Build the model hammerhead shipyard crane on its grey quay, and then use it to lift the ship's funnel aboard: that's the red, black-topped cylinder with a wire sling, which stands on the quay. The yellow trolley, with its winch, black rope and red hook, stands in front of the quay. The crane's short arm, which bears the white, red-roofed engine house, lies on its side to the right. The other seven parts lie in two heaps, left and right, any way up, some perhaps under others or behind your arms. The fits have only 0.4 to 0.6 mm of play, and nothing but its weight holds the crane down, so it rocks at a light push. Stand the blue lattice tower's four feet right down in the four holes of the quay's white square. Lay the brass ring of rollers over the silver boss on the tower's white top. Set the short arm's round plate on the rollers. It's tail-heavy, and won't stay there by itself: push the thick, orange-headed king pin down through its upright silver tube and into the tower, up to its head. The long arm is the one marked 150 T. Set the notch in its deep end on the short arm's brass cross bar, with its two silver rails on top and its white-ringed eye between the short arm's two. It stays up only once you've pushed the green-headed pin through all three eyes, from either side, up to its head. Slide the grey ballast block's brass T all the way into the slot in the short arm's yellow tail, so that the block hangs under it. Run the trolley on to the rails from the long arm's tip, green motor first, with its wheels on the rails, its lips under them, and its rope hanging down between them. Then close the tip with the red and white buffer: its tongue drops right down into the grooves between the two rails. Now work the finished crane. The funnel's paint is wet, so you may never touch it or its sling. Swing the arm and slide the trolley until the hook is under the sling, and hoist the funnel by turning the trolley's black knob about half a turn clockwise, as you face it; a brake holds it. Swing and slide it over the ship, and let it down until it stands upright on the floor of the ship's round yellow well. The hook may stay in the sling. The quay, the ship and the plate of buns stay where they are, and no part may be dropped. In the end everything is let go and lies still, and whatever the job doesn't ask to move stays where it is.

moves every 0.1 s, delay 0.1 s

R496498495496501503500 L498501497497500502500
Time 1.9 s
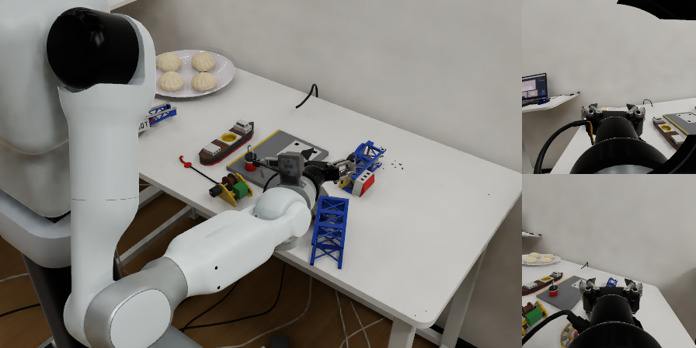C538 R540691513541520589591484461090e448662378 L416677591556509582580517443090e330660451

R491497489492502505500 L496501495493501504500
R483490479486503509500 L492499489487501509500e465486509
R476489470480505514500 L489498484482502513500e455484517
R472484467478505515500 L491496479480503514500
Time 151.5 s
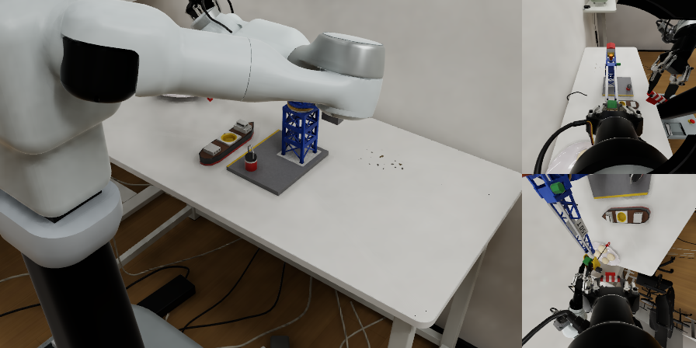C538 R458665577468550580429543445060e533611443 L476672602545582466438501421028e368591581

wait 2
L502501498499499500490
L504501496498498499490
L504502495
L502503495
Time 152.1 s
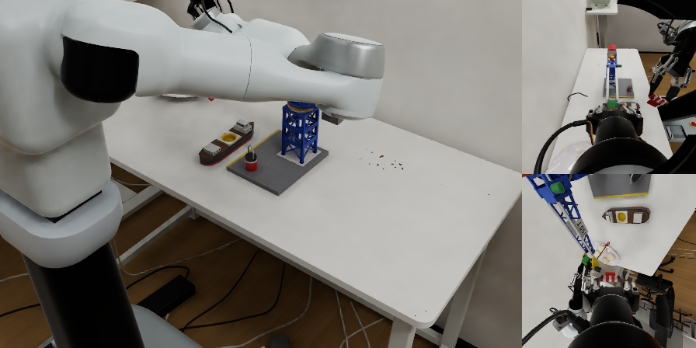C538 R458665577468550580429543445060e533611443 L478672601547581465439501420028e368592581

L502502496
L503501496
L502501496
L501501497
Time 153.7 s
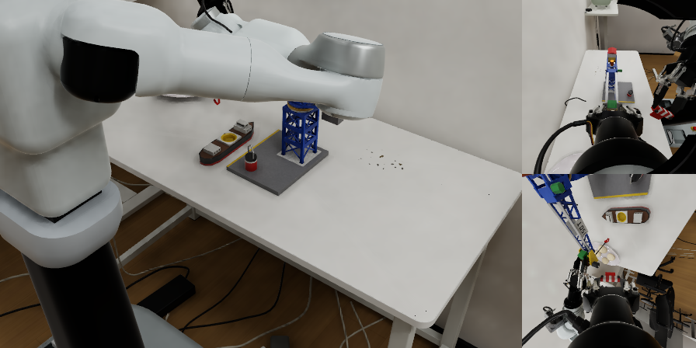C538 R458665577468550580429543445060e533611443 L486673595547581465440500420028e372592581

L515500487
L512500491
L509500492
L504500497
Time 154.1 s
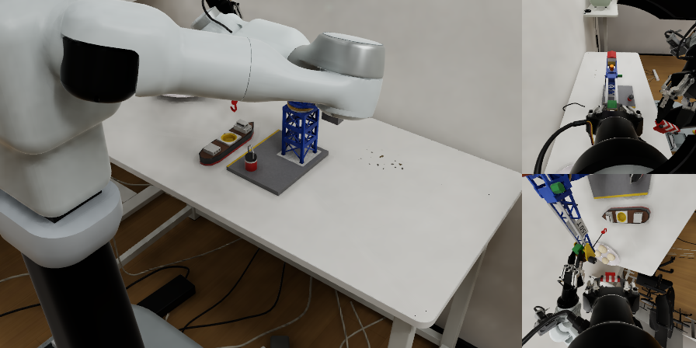C538 R458665577468550580429543445060e533611443 L491673590547581465440500420028e376592581

hold
hold
hold
hold
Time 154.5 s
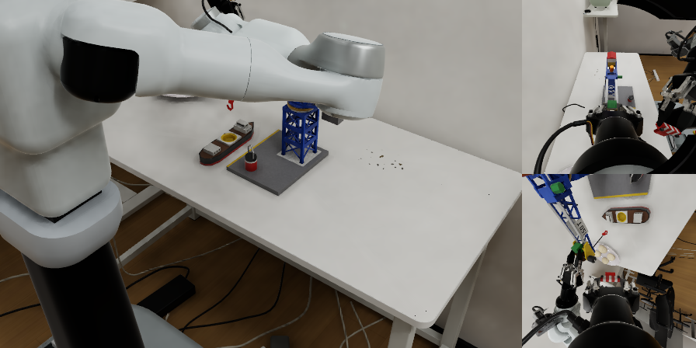C538 R458665577468550580429543445060e533611443 L492672590547581465439500420028e376592581

hold
hold
hold
hold
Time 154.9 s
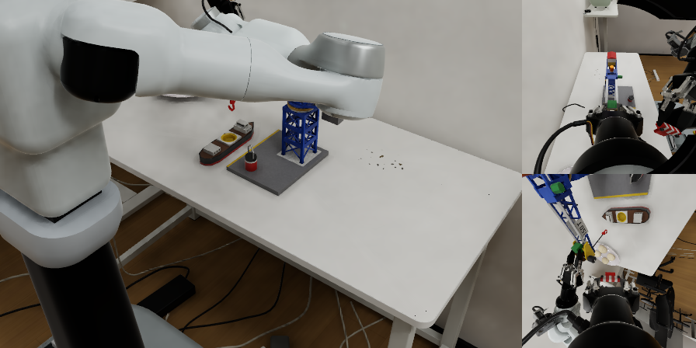C538 R458665577468550580429543445060e533611443 L492673590547581465440500420028e377592580

hold
L509500493
L517500486
L523499481
L522500481
L521500483
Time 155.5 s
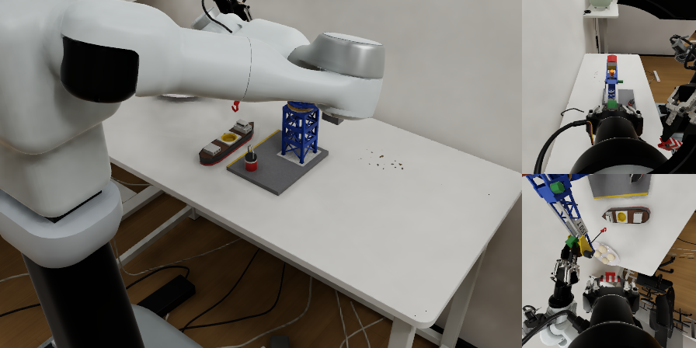C538 R458665577468550580429543445060e533611443 L499672584547581465440500420028e382593580

L521500484
L521500484
L521500484
L518500486e513508496
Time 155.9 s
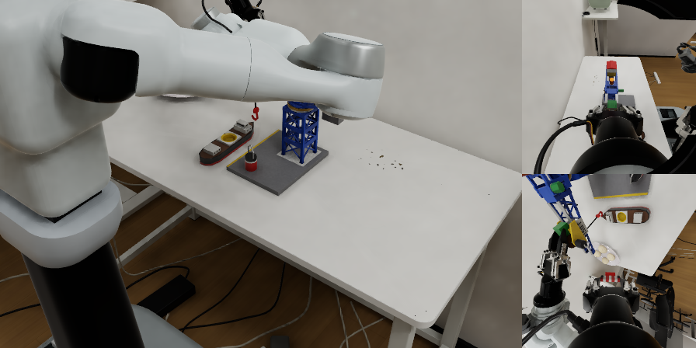C538 R458665577468550580429543445060e533611443 L509672577546581465439500420028e388594578

L516500487e512508496
L513500490
L511500492
L505500496
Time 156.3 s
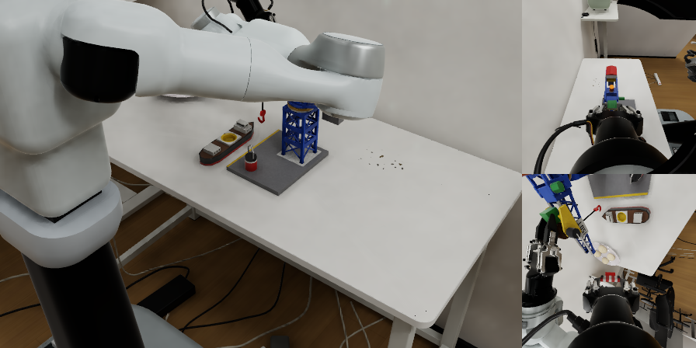C538 R458665577468550580429543445060e533611443 L513672573546581465439500420028e392595577

hold
hold
hold
hold
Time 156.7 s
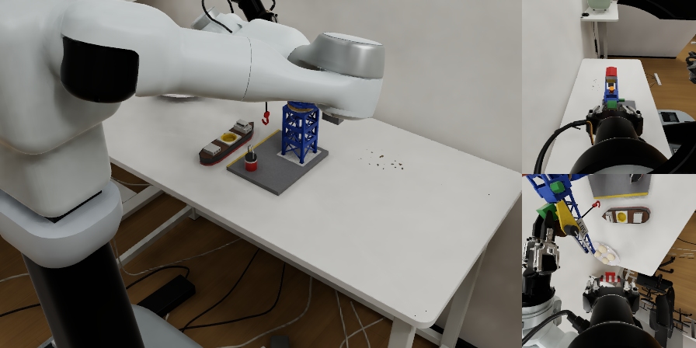C538 R458665577468550580429543445060e533611443 L514672573547581465439500420028e393595577

hold
hold
hold
hold
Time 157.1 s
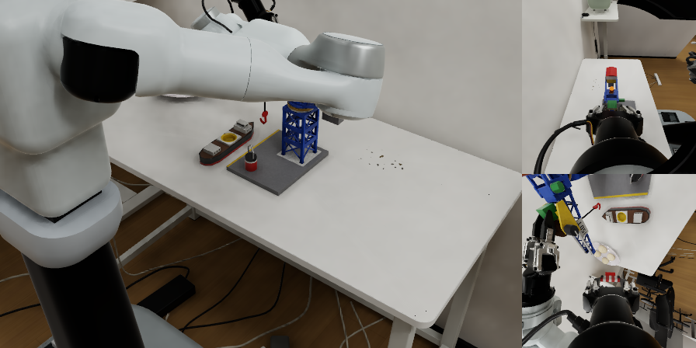C538 R458665577468550580429543445060e533611443 L514672573547581465439500420028e393595577

L500500501500500500515
L500500501500500500515
L500500500500500500511
hold
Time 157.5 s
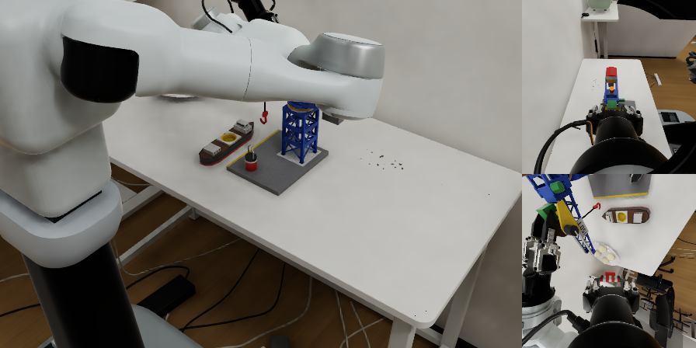C538 R458665577468550580429543445060e533611443 L514672573547581465439500420042e392595577

hold
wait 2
L497496502
L495491504
L489481509
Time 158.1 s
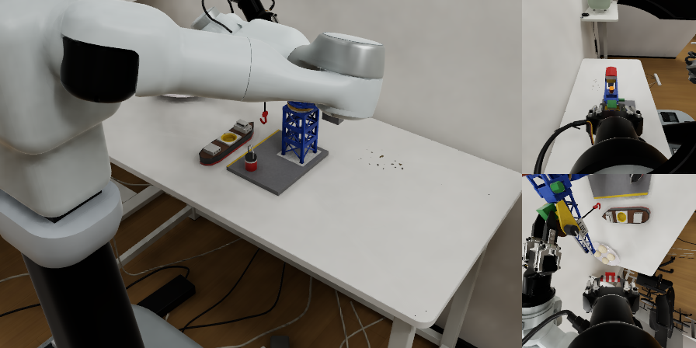C538 R458665577468550580429543445060e533611443 L513671574546581465440500420042e390594578

L485473512
L476471519501496499500
L470472522501493498500
L459478525500489496500
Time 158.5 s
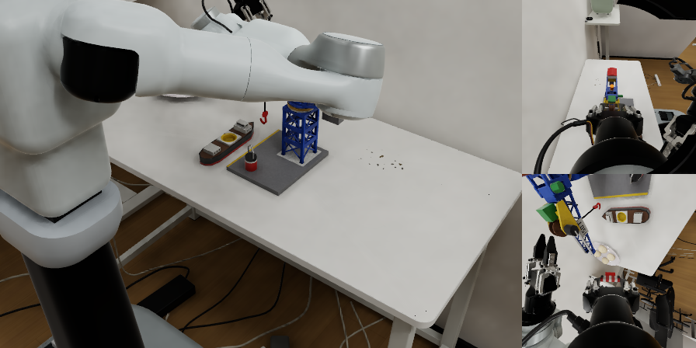C538 R458665577468550580429543445060e533611443 L503661581549581468444501417042e378590580

L452480527500485494500
R505498506499500501490 L445487528500481492500
R511497511498501502490 L444491524500480491500
R523491524492500502490 L441502519498479490500
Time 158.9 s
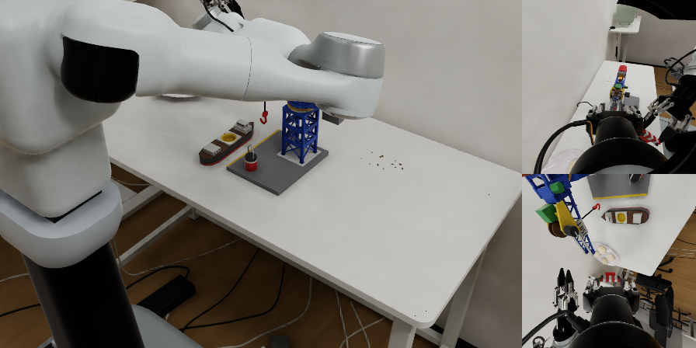C538 R460665578468551580428542444060e533609446 L482654595565575484470506405042e348592578

R529488531486498503490 L442508517498478488500
R535481538483498500490 L447523507497479488500
R533484536479496499490 L454533498496480488500
R526490534478494498490 L469546483496483489500
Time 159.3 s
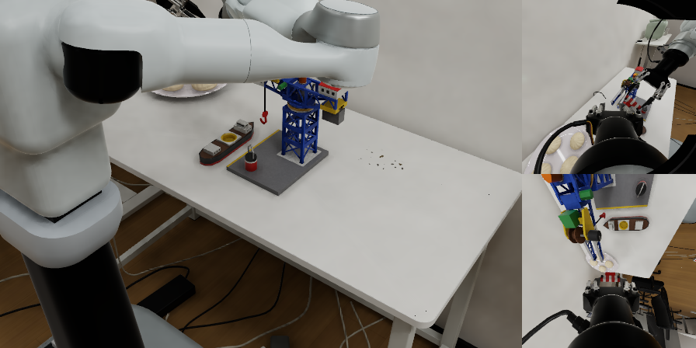C538 R472663588462570560431521431060e530599459 L461660603580560506504506400042e321597569

R525497532478493496490 L481553475496485490500
R518507525481493496490 L495544469496491494500
R514510523486495496490 L502531474497495497500
R507515514491497497490 L505512486499498498500
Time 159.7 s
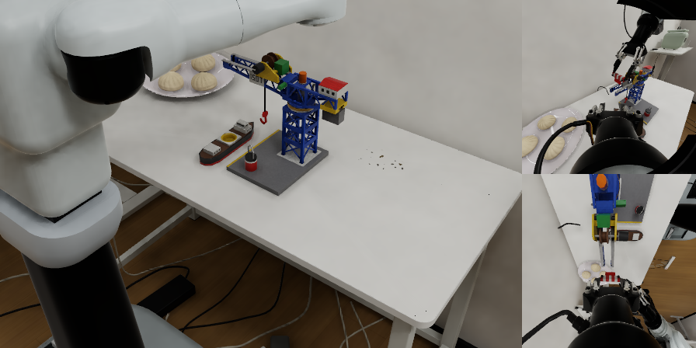C538 R481665597460585534438502421060e519588480 L458676594584551518520501402042e313602563

R502515509495498498490 L501507492e500507499
R499510504 Le499505498
R500508502
R499504500
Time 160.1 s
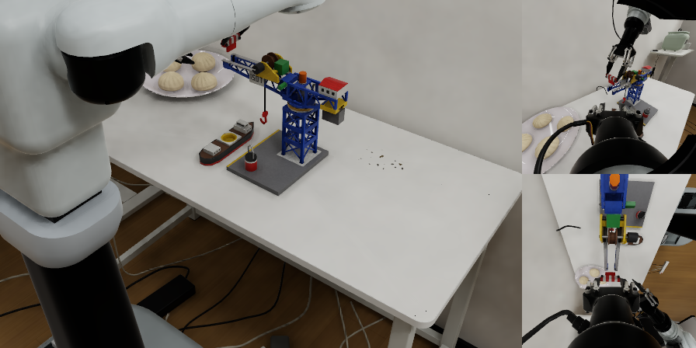C538 R481668599461587531439501421060e514588487 L458677593584551518521500402042e314604564

R499503499
R499502499
R500502499
R500502500
R500502500
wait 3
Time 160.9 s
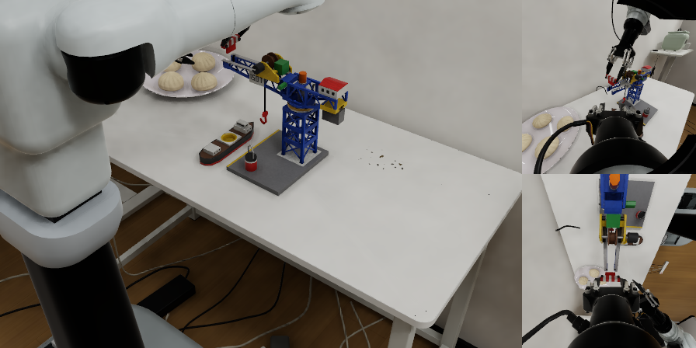C538 R481669599461587530439500420060e514589487 L458677593584551518521501402042e314604564

hold
R500504500
R499508499
R499510499499500500490
R499508499
R499506500
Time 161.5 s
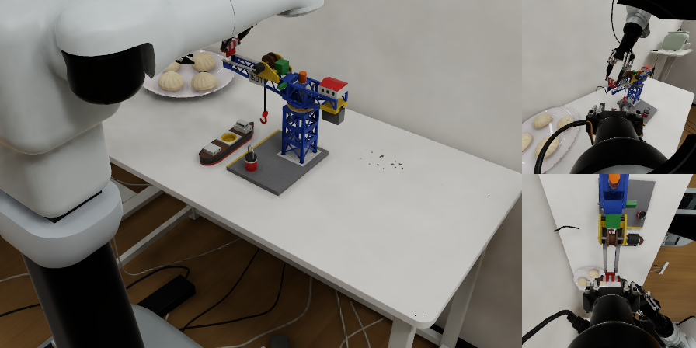C538 R481672599461587530440500420060e514590487 L458677593584551518521501402042e314604564

R499505500
R500505500
R500504500
R500502500
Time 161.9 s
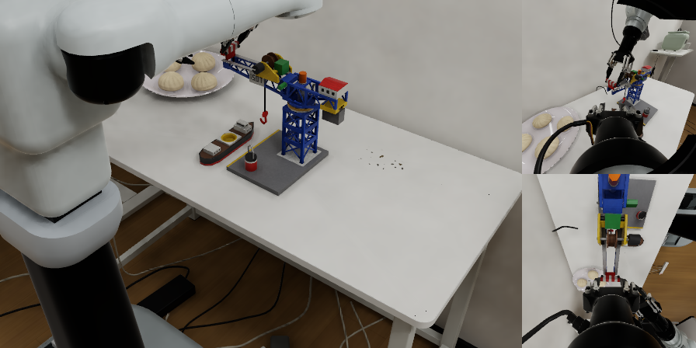C538 R480674599461587529440500420060e514591488 L458677593584551518521501402042e314604564

hold
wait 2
R500505500
R500509500
R500511499
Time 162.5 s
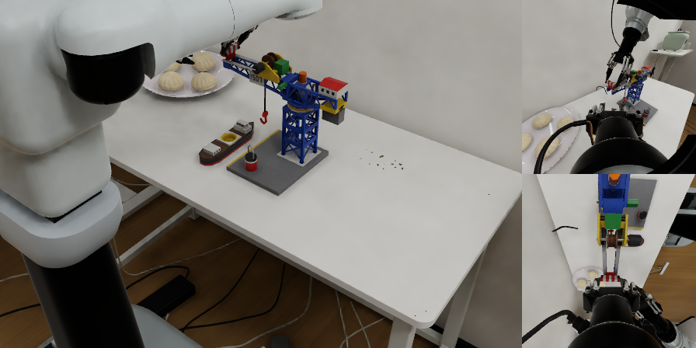C538 R481676599461587530440500420060e513592488 L458677593584551518521501402042e314604564

R500510499
R500506500
R500502500
hold
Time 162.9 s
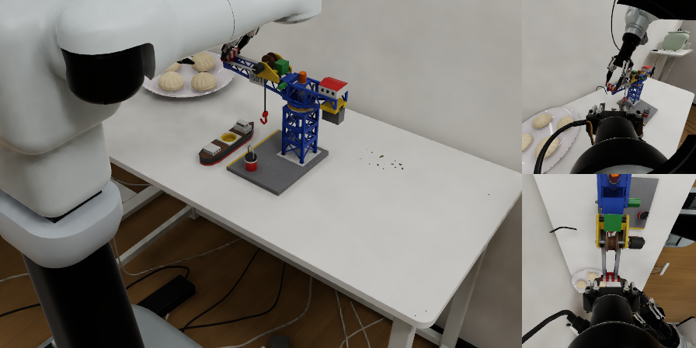C538 R480678599461587530440500420060e513593488 L458677593584551518521501402042e314604564

hold
R500501500500500500515
R500500500500500500515
R500500500500500500513
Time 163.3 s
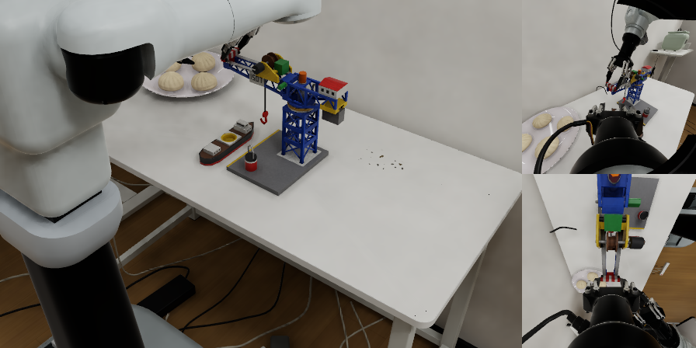C538 R480678599461587530440500420070e513593488 L458677593584551518521501402042e314604564

hold
hold
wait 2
R502496498
R504491497
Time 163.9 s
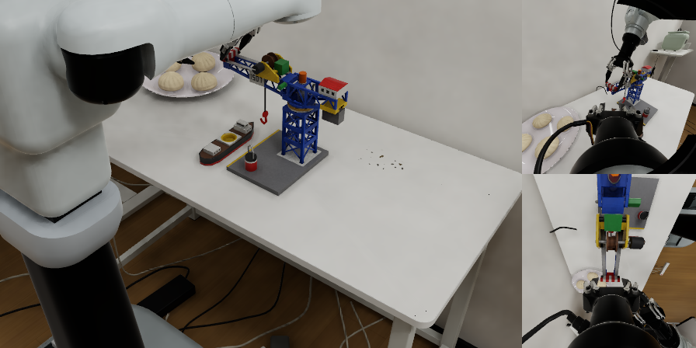C538 R480678598461587529440500420073e514592487 L458677593584551518521501402042e314604564

R511482492501505500500
R517475488502510500500
R522473482505519501492
R525474479508526502492
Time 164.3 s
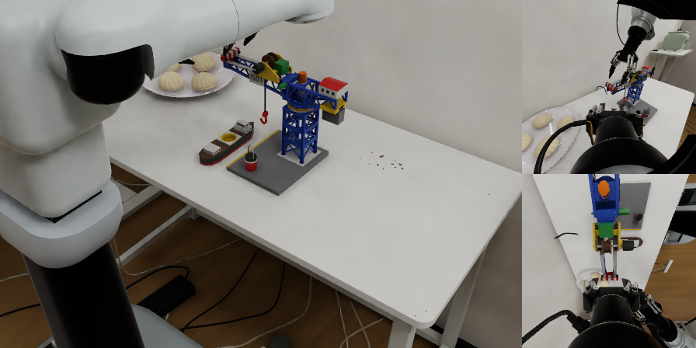C538 R486670595467586538428503431071e521592477 L458677593584551518521501402042e314604564

R523479472510531505486
R523484470512535507491e529528430
R519488469513535510486e520530433 L505492498502502500500
R520489469514536511491e513532437 L511484497505503501500
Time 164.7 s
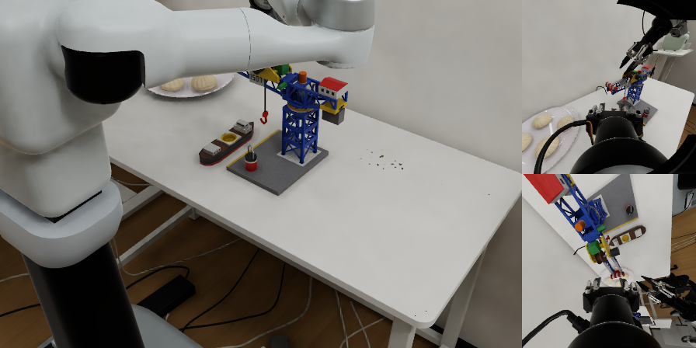C538 R495662588484576563405505471056e532601453 L458677593584552518520502402042e315603564

R519490469516537515486e507534439 L527469492511508503500
R517493468517535517490e502534445 L539460486515512505500
R514497468517531518494 L550457483515516506500
R512497471518528520500 L553463482514518509500
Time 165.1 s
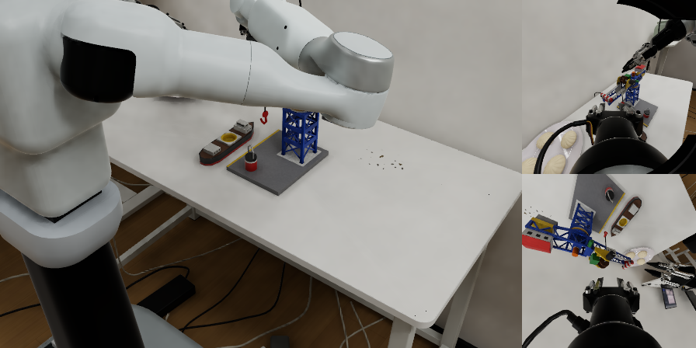C538 R504655577510551585405479524042e533614431 L474664586581558512499522403042e327602571

R511499470519526523500 L557473483511520512494
R511499469521525524500 L559480483508521514494e572489527
R507503468522522527500 L559492485503521516500e585482522
R502506467523519529500 L559498485499520517500
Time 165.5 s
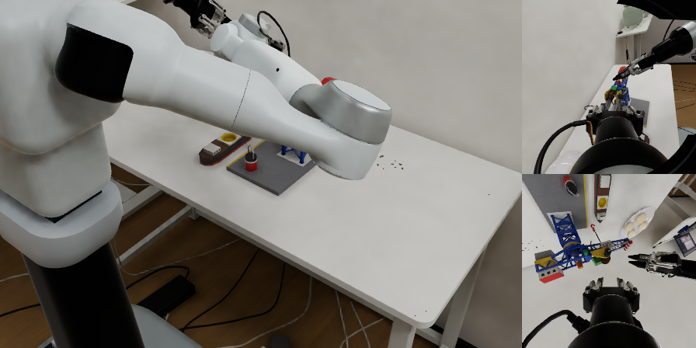C538 R509652566527527593433436538042e527627417 L497659576567574492462525411037e357597578

R495515471523517531500e472546469 L557506488496517518500
R485523476524515532500e456564472 L556512488494515519500
R474536488524512534500 L550516491494511517500
R468544498523509534500 L544517495495507514500
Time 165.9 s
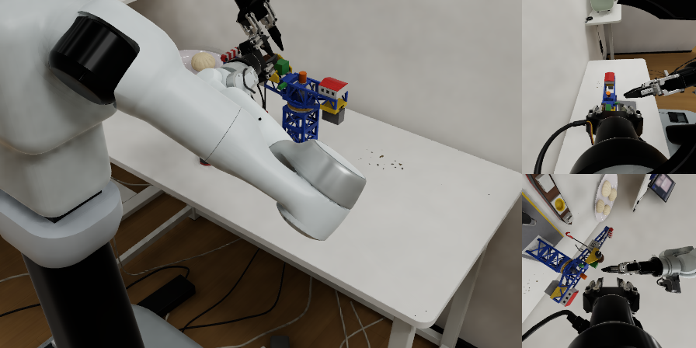C538 R503657560537505593473405516042e508648409 L518664566542586471439504421037e391591577

R474547505518508529500 L526514501497503507500
R478545509514506523500e415553501 L512510505
R490528509508503512500e439533501 L501506506
R498521504501502506500 L500502500e503494498
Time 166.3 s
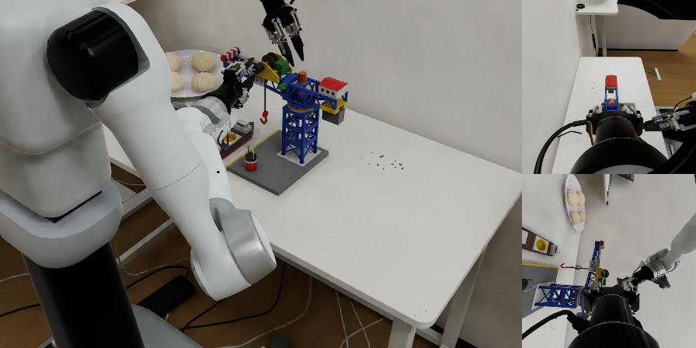C538 R496671563542500591499400500042e485667406 L522667567539587469438500422037e405590572

R503506502 L501500500e503493498
Re492503500
Re493503499
hold
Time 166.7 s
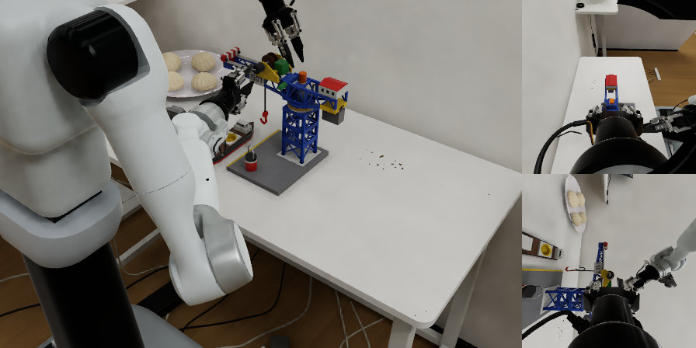C538 R497672564543500590499400500042e479670407 L522668567539587470438500422037e405589572

hold
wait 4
R504500506500506500500 L503507497
R507500513500512500500 L506514495
R503497518501511501500e460518531 L505517493
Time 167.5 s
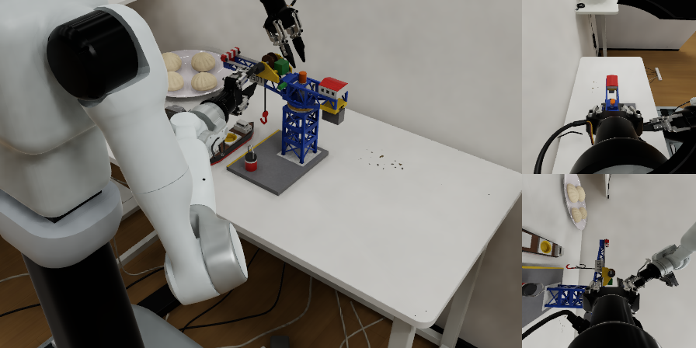C538 R499673565551501586499400502042e474672410 L524669566539587470438501422037e406590571

R501496518502509501500e452517528 L504516494
R505500512501510502500 L504513496
R503502510500508502500 L503512496
R502498508501505501500e467505516 L502509498
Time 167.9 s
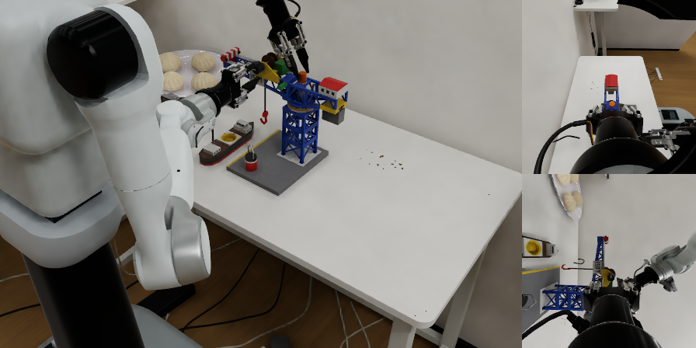C538 R500672570560500580499400501042e461677420 L526674564539587469438500422037e409593570

R503497506501505501500e468504512 L501506499
R501502502500503502495 L501503500501500501495
R499501501500501501495 L500502500501500501495
R501500499500500500495 L499502500500500500495
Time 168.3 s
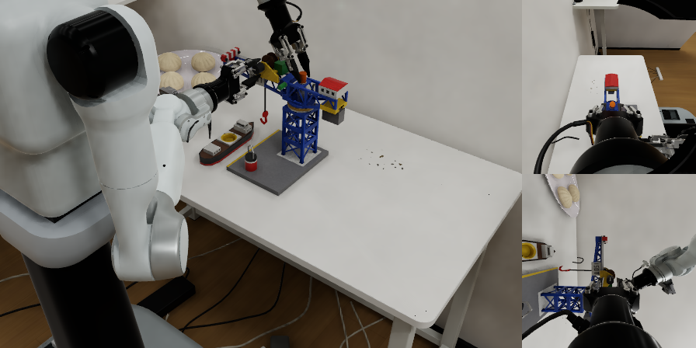C538 R501672572563500577500400500038e453678424 L526676564538587470438501422032e410594569

R500500499500500500495 L499501501500500500495
R500500499500500500495 L499501500500500500495
R500499500500500500495 L500501499500500500495
R500499500500500500495 L500500499500500500495
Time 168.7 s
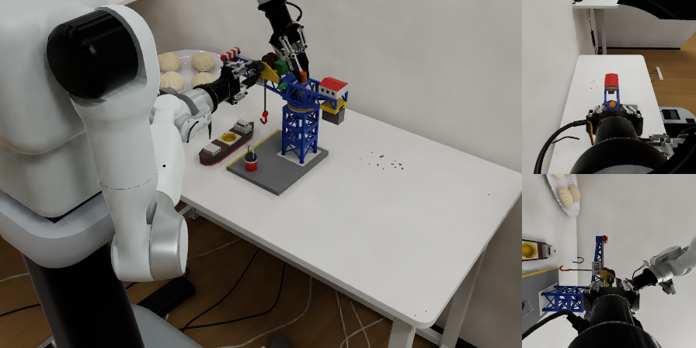C538 R501672572563500577500400501032e453678423 L526676564539587470438501422026e410594569

R500499500501500500495 L500500500500500500495
R500499500501500500495 L500500500500500500495
R501501500500500500495 L500500500500500500495
R500501500499500500495 L500500500500500500495
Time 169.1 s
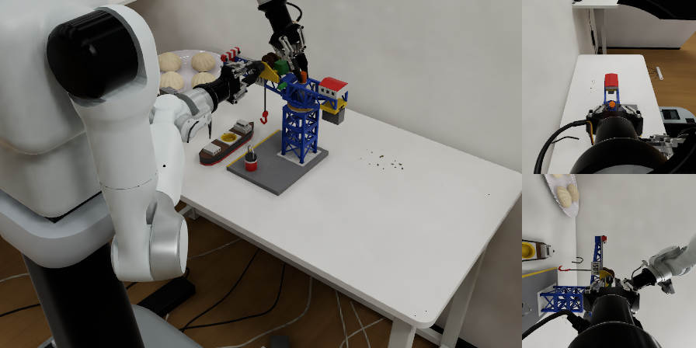C538 R501672572563500577500400500025e453678423 L526676564538587470438501422019e410594569

R500501500500500500495 L500500500500500500495
R500499500501500500495 L500500500500500500495
R500501500500500500495 L500500500500500500495
R500500500500500500495 L500500500500500500495
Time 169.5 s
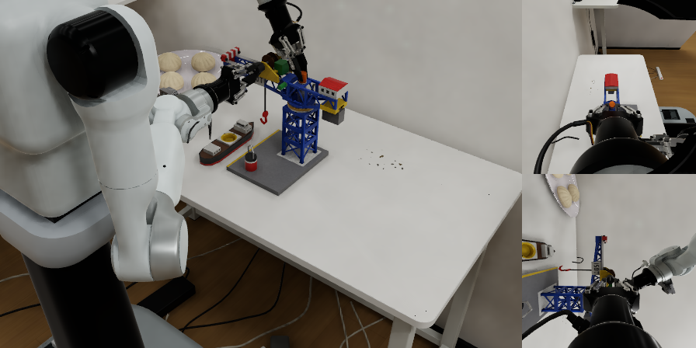C538 R501672572563500577500400500022e453678423 L526676564539587470438501422018e410594569

R500500500500500500495 L500500500500500500495
R500500500500500500508 L500500500500500500508
hold
hold
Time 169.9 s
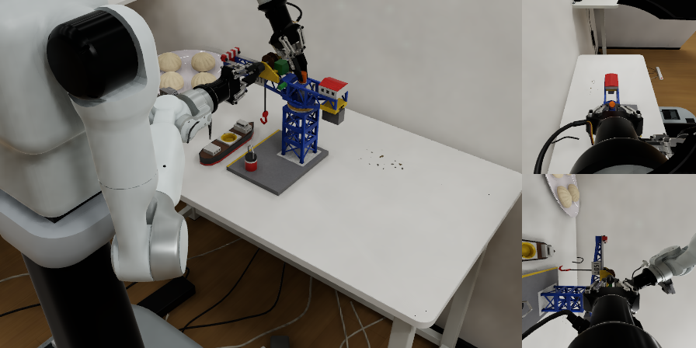C538 R501672572563500577500400500022e454678423 L526676564539587470438501422018e410594569

hold
R500500499
R499500498500498500500
R499500495500494500500
R499500492500492500500e502498479
R501500487500489499500e507496472
